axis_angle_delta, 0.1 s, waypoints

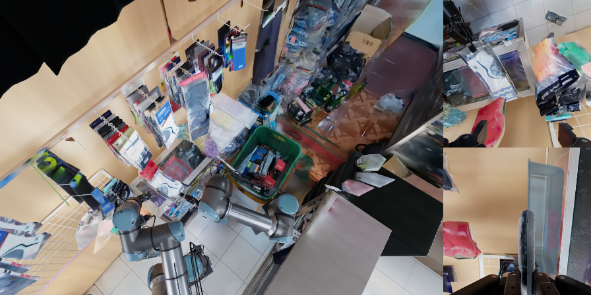R 394 178 62, 84 54 9, 8 5 -100, 14. L 376 364 426, 48 -2 -88, 1 100 -1, 88. Camera -45 150 1501, 37 -22 -90, -52 -86 0

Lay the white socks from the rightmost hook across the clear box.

right rotation: -0.11 -0.93 -0.34 0.2; gripper: 3.4
